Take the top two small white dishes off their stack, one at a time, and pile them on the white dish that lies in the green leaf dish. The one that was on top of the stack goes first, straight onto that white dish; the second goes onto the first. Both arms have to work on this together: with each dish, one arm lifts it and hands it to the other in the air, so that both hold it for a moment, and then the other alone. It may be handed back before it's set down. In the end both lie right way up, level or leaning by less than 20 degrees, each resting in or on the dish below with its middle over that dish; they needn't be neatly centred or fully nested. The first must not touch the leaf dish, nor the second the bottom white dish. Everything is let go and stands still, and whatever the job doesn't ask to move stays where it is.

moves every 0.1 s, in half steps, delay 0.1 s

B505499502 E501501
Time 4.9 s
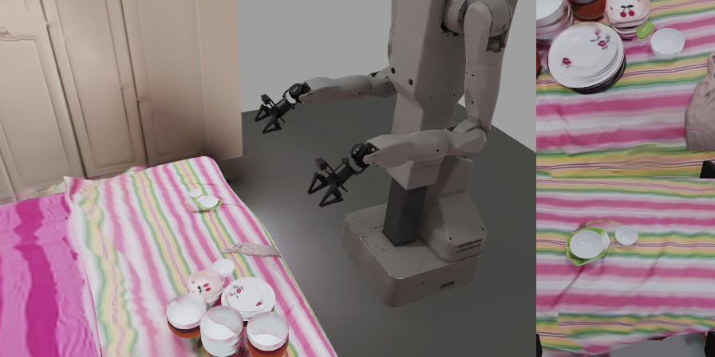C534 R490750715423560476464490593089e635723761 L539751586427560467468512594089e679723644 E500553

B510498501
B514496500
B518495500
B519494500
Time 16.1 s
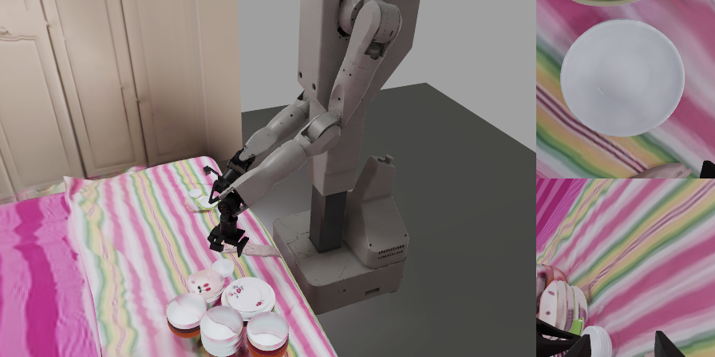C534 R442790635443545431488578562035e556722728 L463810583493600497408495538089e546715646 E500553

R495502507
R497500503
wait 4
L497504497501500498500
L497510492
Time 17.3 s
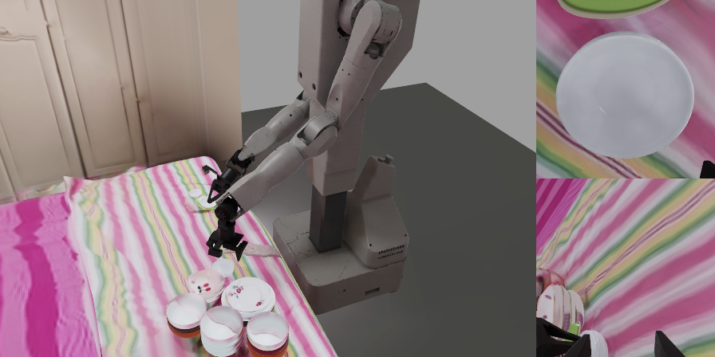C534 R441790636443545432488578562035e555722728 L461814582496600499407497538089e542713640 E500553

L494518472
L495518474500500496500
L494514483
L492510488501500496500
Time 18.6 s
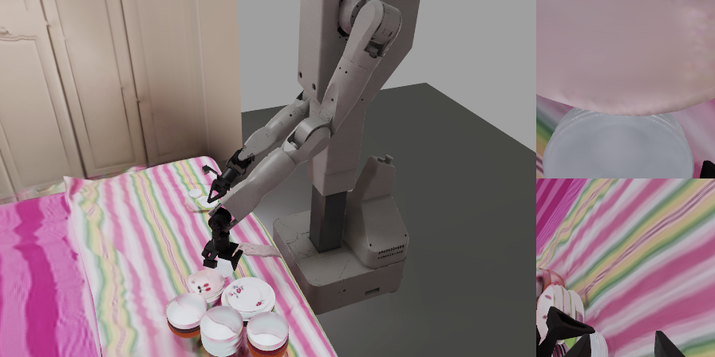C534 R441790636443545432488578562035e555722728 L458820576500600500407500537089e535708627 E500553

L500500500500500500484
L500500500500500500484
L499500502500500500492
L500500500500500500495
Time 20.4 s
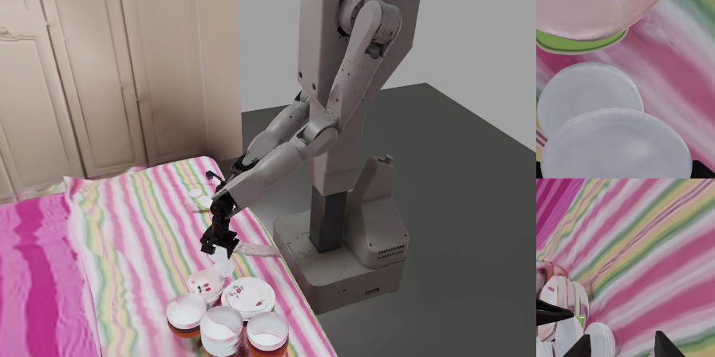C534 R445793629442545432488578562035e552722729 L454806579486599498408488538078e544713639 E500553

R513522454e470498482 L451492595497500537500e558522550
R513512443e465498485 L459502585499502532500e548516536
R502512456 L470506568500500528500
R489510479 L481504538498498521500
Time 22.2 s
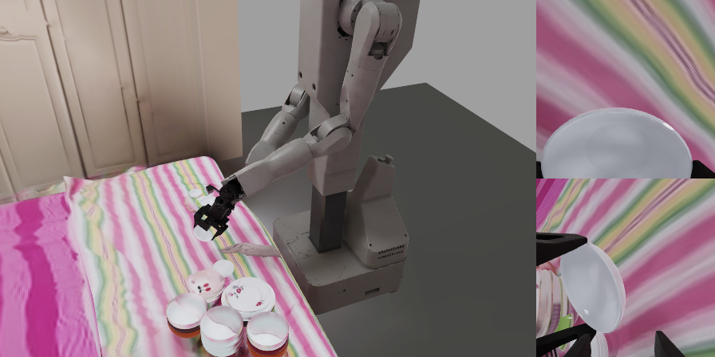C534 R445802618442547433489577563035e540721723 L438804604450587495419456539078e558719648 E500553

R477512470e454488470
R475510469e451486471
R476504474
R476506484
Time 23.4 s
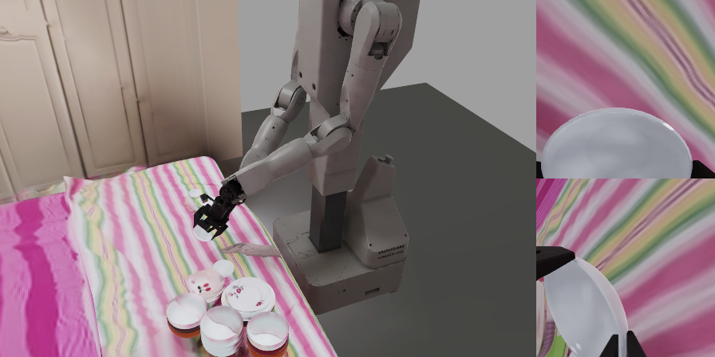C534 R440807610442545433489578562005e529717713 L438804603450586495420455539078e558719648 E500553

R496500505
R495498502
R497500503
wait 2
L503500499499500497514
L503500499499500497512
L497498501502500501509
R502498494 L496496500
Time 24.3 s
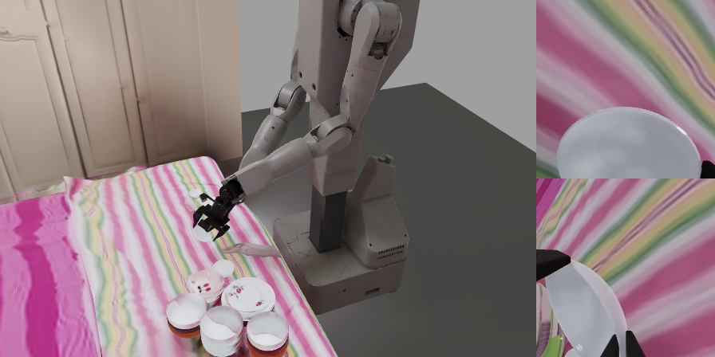C534 R439807611442546433488577563004e528717714 L439804603451587495419457540089e558719648 E500553

R505498493
R503496493
R503502508 L508492497
R504506523 L517484494
R508510559503498493500 L539490481500498489500
R510514592504496484500 L559504473502498479500e532510472
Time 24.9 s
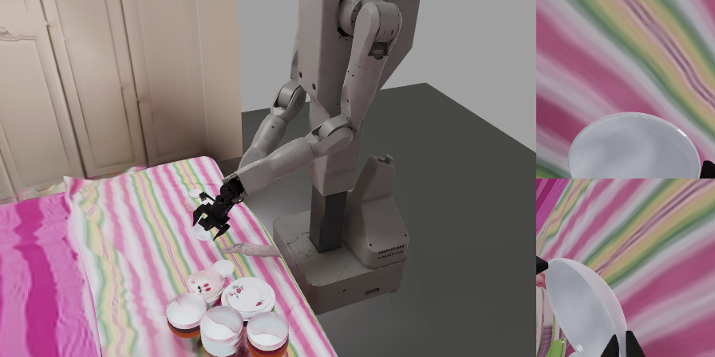C534 R439806613441545433488577562004e529718717 L440801602452587495419457539090e560719648 E500553

R510514632509496476500 L564512462502500473500e521508457
R506510652511494470500 L564520445501502470500
R505496654511492470500 L562528434499498468500
R506492648511490470500 L547530445501498468500
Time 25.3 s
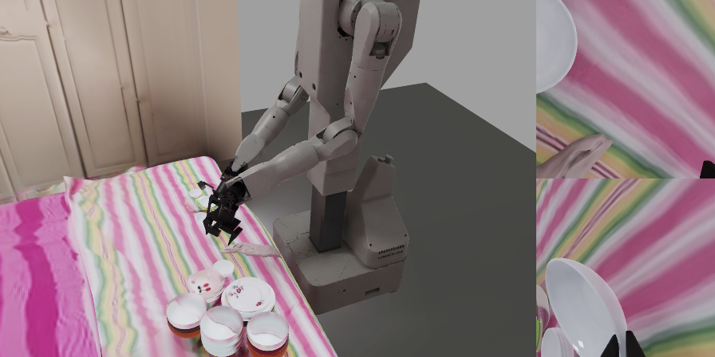C534 R439807637453559434501575566004e534722738 L454805594471596496411475538090e562720643 E500553

R504484641509490471500 L528526461503500475500e475492454
R507482640510490469500 L514520469502500484500e478492455
R506486629508492473500 L511520470499502487500
R508490614509492476500 L511520470499500487500
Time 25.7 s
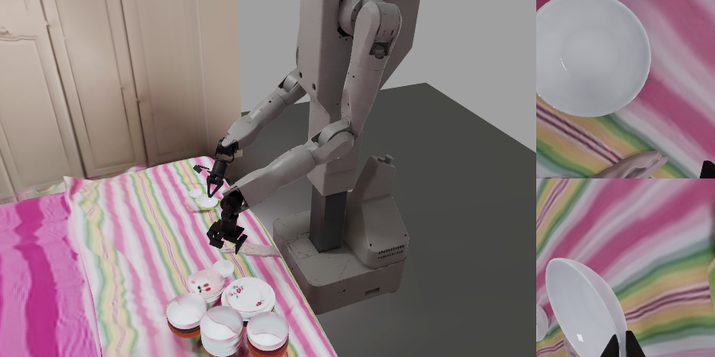C534 R438803665470571436513569571004e535721757 L460811588486599498408488538090e557719636 E500553

R510496585507494481500e503492544 L503514482499500491500
R509496561503494486500 L497508486500500494500
R511500534502496490500 L497506490
R511504521503496493500 L497504492
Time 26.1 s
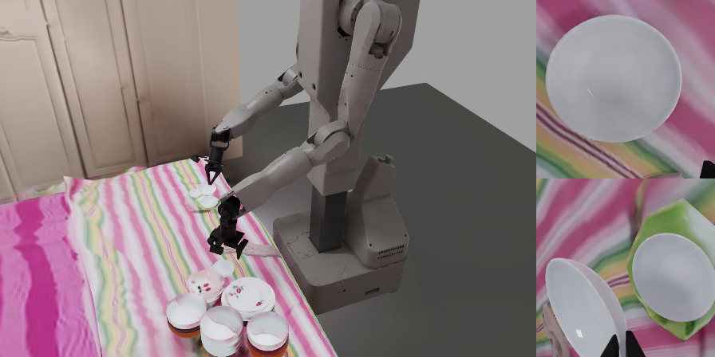C534 R437802682480577439519564574004e535720767 L462814584492600498407494537090e554717633 E500553

R512504509 L500502496
R508502501e493496512 Le501498487
R506502502e493496512 Le501498487
R507504505 L500500496
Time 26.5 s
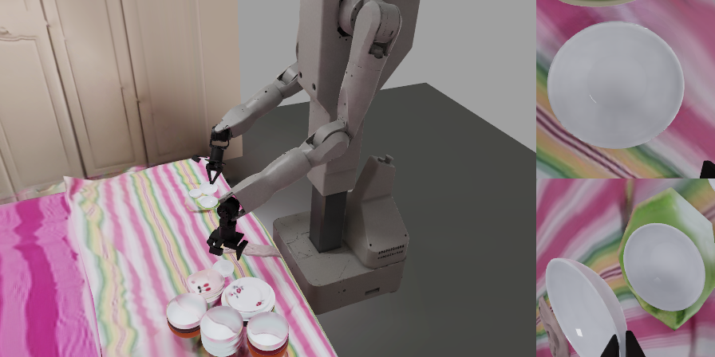C534 R439802683483577439520563575004e534719768 L461814584493600498408494538090e553717632 E500553

L501500496
hold
hold
hold
hold
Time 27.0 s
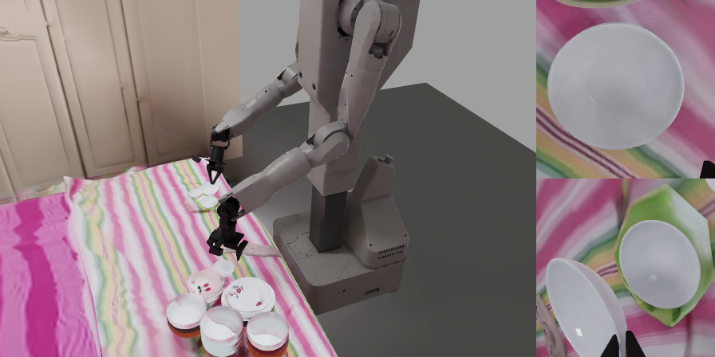C534 R439803684484578439520563575004e534719769 L462814583493600498407494537090e553717631 E500553

hold
hold
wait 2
R493516506497500497500
R488532515496500494500
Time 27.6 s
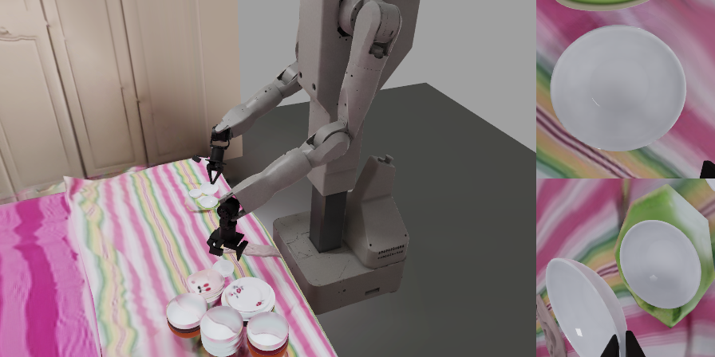C534 R439803683484577438520564575004e533719769 L462814583493600497407495537090e553717631 E500553

R485552516497500492500
R490558509497500492500
R495554502e460494487
R496546500e465494491
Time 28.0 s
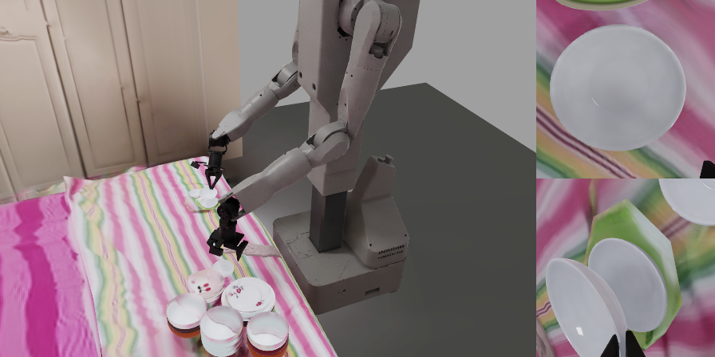C534 R438813686487576437523564573004e528719766 L462814583493600497407495537090e553717631 E500553

R494528498 L497504497501500498500
R488516504 L497506492
R491508501 L490510486501500496500
R496504500 L490512481502500494500
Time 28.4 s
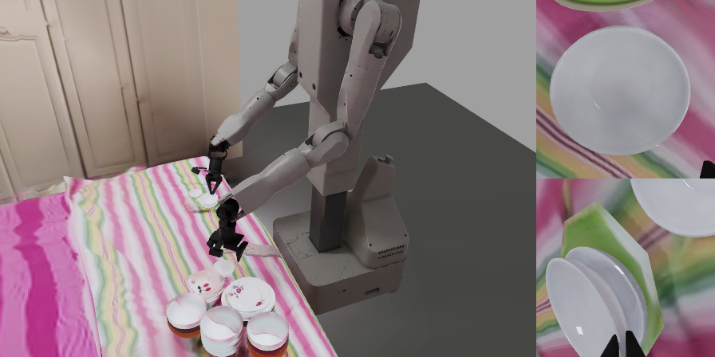C534 R438818686488576436523564573004e524718765 L462816583495600498407496537090e551716630 E500553

R498498495500502500510 L487512478
R497494490500502500510e488496508 L485512477501500496500
R501494496500500500507e490494515 L489512479
R499488502 L490510481500500496500
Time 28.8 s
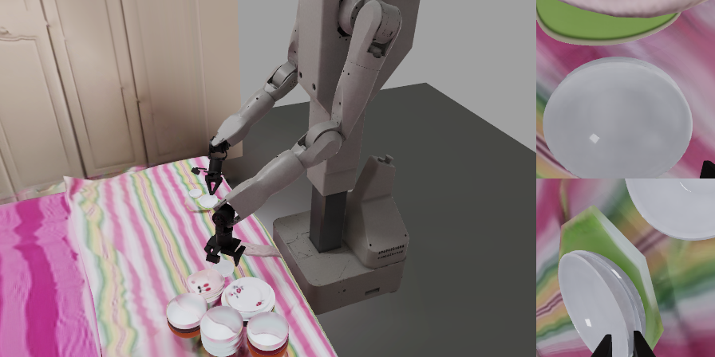C534 R438818684488576436524564573012e523718765 L460819580498600500407498537090e545713625 E500553

R491480522 L493508485
R497478531 L494506487
R508462535501500498512 L495506490501502498500
R514456537503500499513 L498506493
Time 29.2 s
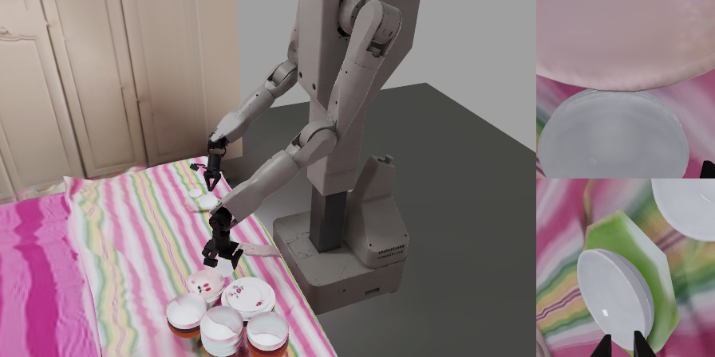C534 R437813687487576436523565573015e524717770 L459820577500600500407500537090e540710622 E500553

R510462530500500500507e510486553 L496500494
R509470523501500498513e500486545 L497498497
R504472519503500499512
R496470511501500503507
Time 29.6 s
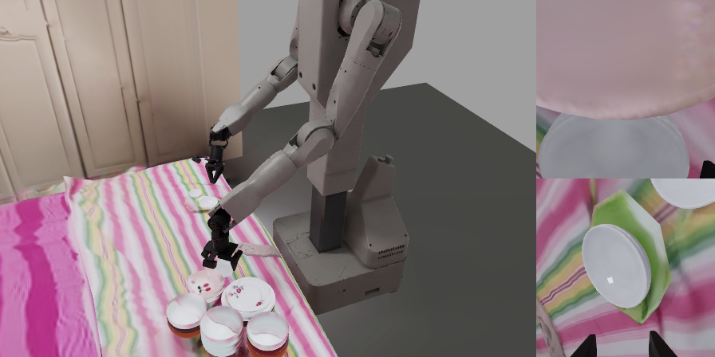C534 R439805691489576436524564573032e526715778 L458821576501600500407500537090e538708621 E500553

R499476508
R503484510
R503488510
R503488510e491488524
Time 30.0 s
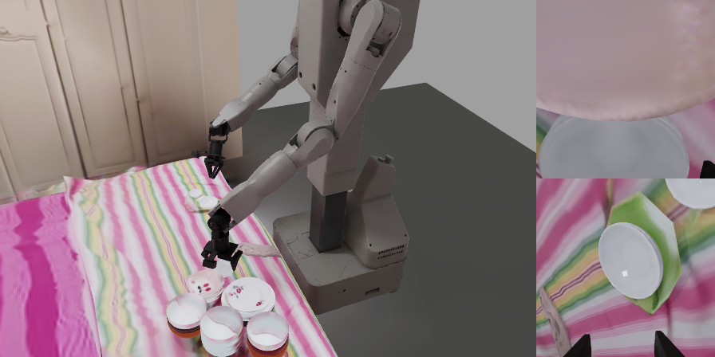C534 R438800692488576436523565573035e527714782 L458821576500600500407500538090e538708621 E500553

R502488507e488486525
R497488514
R492488510
R496492505
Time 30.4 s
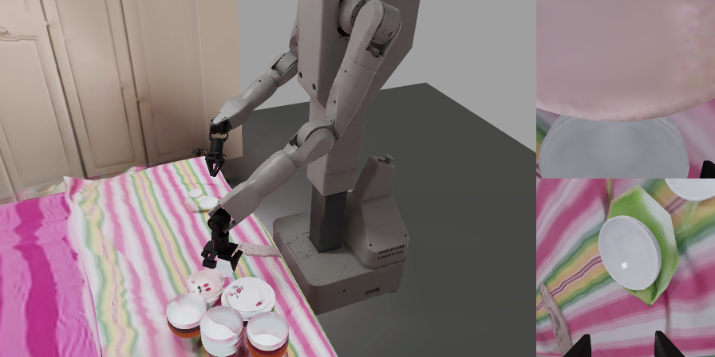C534 R439798693488576436523564573035e526712785 L458821576500600500407500538090e538708621 E500553

hold
R500502504
R500504504
R500504504
R499502504
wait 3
L500502500
hold
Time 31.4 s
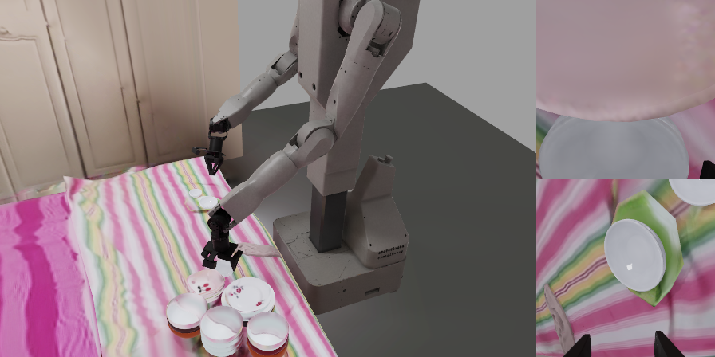C534 R439797693488576436523565573035e526712786 L458821576500600500407500538090e538708621 E500553

L503502499
hold
L501502498498500499484
L500502500500500500484
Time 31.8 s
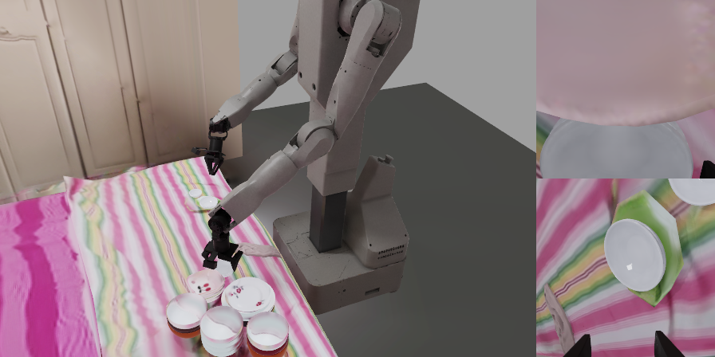C534 R439797693488576436523565573035e526712786 L458821576501600500407500538086e538708621 E500553

L500500500500500500491
L500500500500498500495
L500500500500498500495
L500500500500500500495
L500500500500500500505
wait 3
R504500478499502504500 L499490502
R508500456496502509500 L499478502
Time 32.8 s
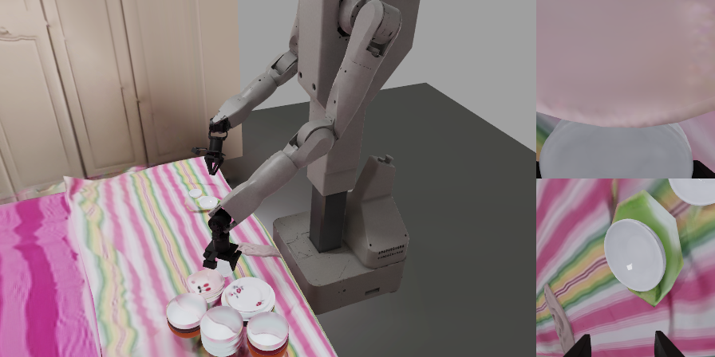C534 R438797693487576437523565573035e526712785 L459821576501600500407501538078e539709621 E500553

R518502419495502518500 L495458507500500504500
R531502379492502521500 L494446517501500509500
R537502353489504524500 L482450540500500522500
R530500347487504527500 L474458557499502530500
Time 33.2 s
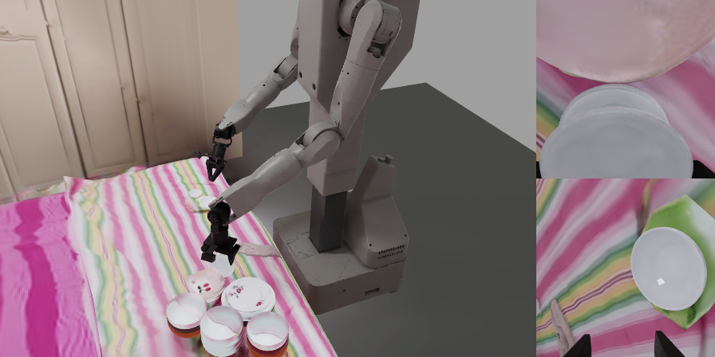C534 R440798679475573436516568572035e529715779 L456811575496600498407497537078e545712625 E500553

R523500348489504528500 L469474571499502530500
R516502352491506529500e527528388 L465486576498502529500
R510500350489506528500e525524379 L458492576497500531500
R515504343489506530500e518518370 L457494574497500531500
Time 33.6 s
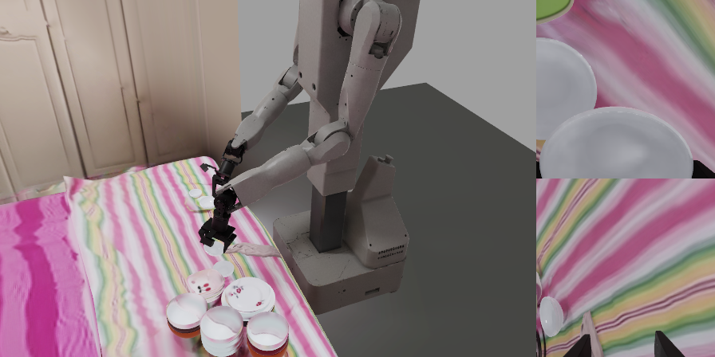C534 R444799653459563434504574568035e534720761 L449806587474597496410477537078e555718633 E500553

R515506349490504526500 L465500564498502527500e532510518
R515502358491504522500 L470502557500502523500e526508510
R506496393493504519500 L478500541499500519500
R500496421495502513500 L485500522497498514500
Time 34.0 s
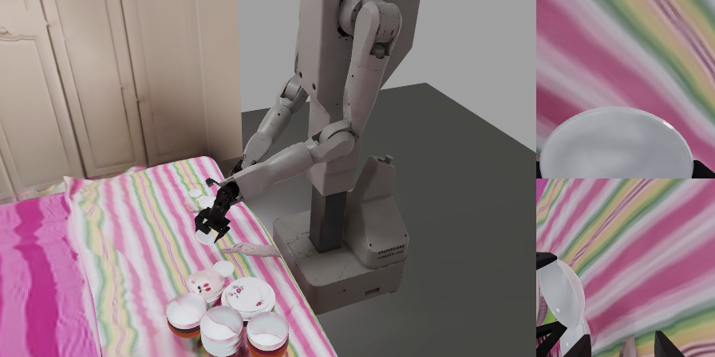C534 R447801627446551433493577564035e535722740 L440805601456590496416461539078e560719638 E500553

R499500452496500509500 L489500517499500508500
R498504471 L492500516500502506500
R500498483 L494498510e505500491
R502498490 L500500506e505500491
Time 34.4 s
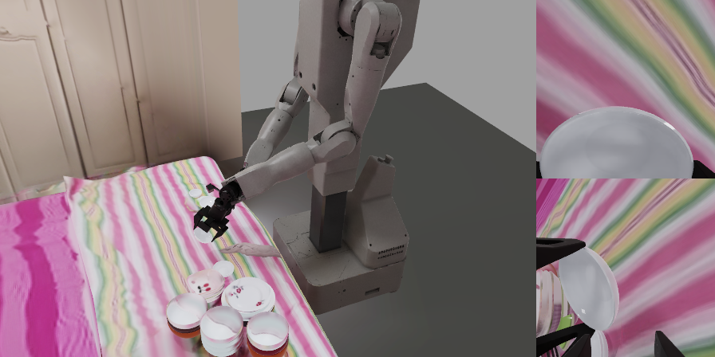C534 R446802620442546433489577562035e534721731 L438805603450587494419456538078e561720639 E500553

R504496491 L504502501
R504496491 L505502493
R504496491 L504500495
R504494491 L503500499
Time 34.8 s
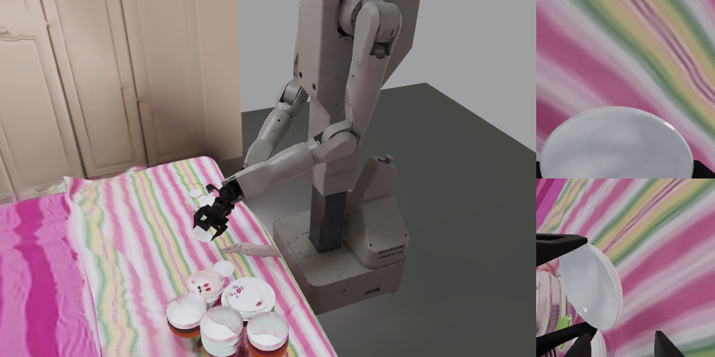C534 R446802620442547433489577563035e534721731 L438805604450586495419456539078e562720638 E500553

R503496493
R501498496
hold
hold
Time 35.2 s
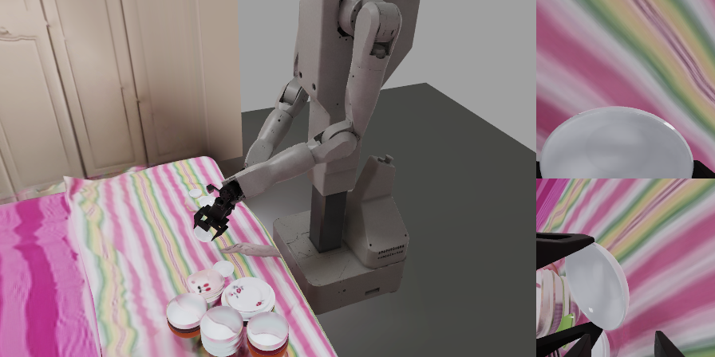C534 R446801619443546432489578562035e534721730 L438805604450586495419456539078e562720638 E500553

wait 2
R495502496
R493506491
R485512484499500502500
R481514476
R480516473
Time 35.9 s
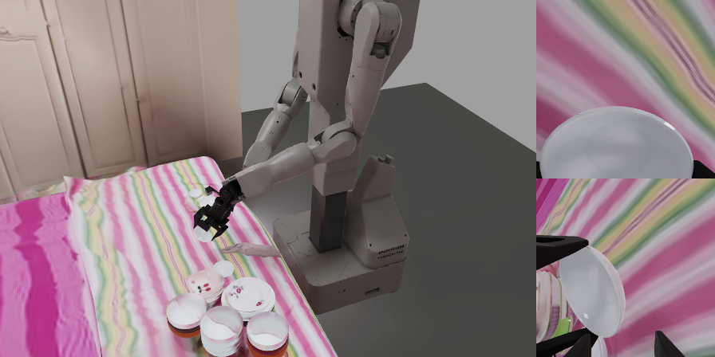C534 R444804617442546432488578562035e532720727 L438805604450586495419456539078e562720638 E500553

R478512472
R479510477
R482508480
R488506487
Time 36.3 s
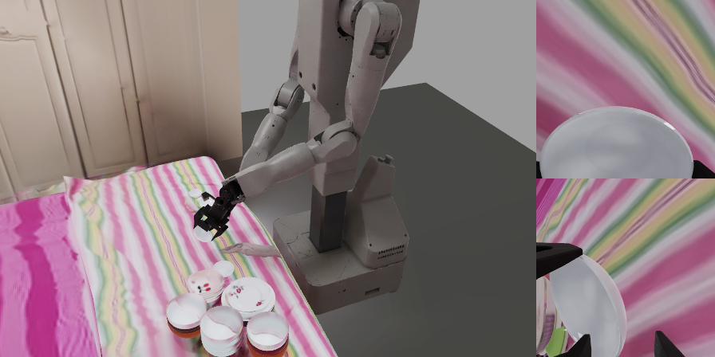C534 R441806612443545432487577562035e527718719 L438805604450586495419456539078e562720638 E500553

R490506492
R494504498500502500471e484496496
R497502501500502500471e488498504
R497500503502500501484
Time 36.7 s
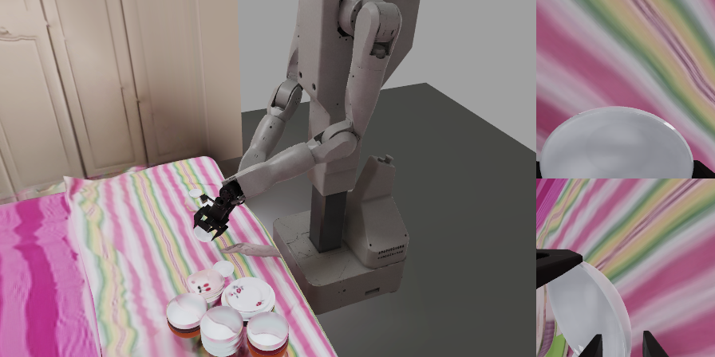C534 R441807610442545432488578562014e525716715 L438805604450587494419456539078e562720638 E500553

R493500506
R493500506
R493500506
R496500505499500502506
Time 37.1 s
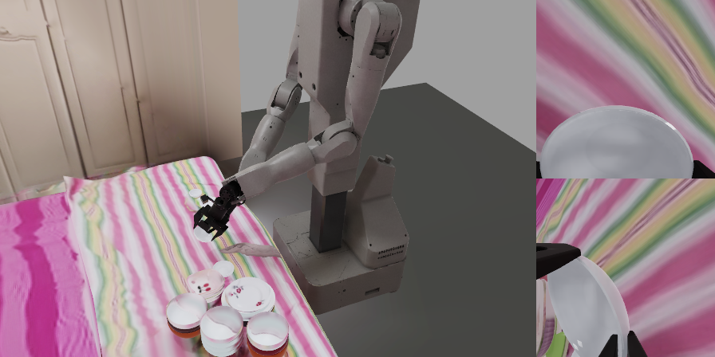C534 R441807610442545432488578562005e524716716 L438805603450586495419455538078e562720638 E500553

R496502505
R497502503
hold
L500502500501500498514
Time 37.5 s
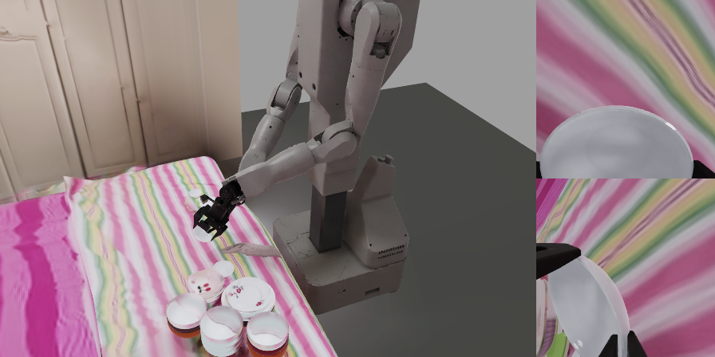C534 R441807610442545432488578561005e524716716 L438804604449586495419455538078e562720638 E500553

L500502500501500498512
L499500502500500500509
L496498499
R504502500
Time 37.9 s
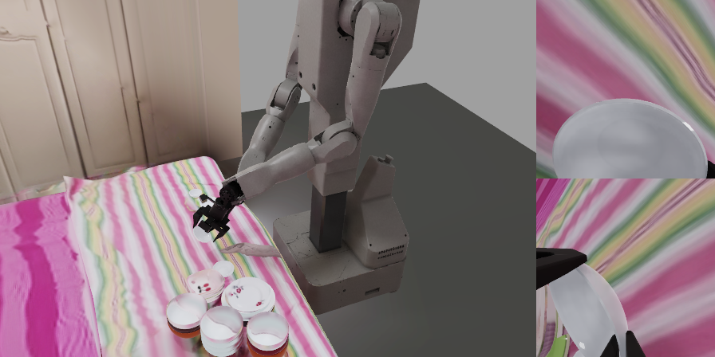C534 R440807610442544432487578562004e524716716 L439805604451587495419456539089e562720638 E500553

R504500500
R505504510 L504486501
R504510523 L510476502
R503512555502500494500 L518458503
R501510582504498489500 L530454505
R497508614507496481500 L532452506
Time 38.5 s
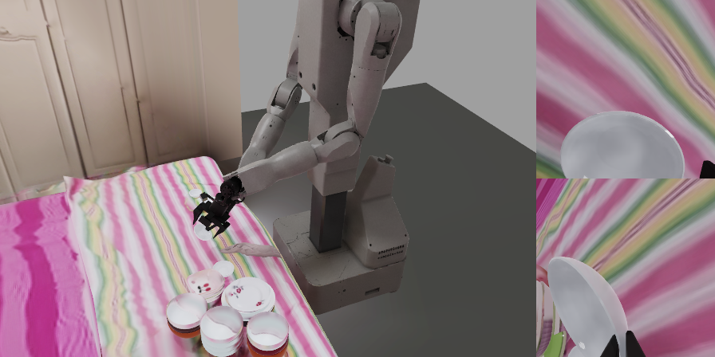C534 R440807615443546432488578562004e525718722 L440798603450587494419456539089e566721639 E500553

R495506635509496476500 L529454507e544508504
R493498641510494474500 L522466509e532506499
R494492635509494476500 L516476504
R496488629509494476500 L511492500
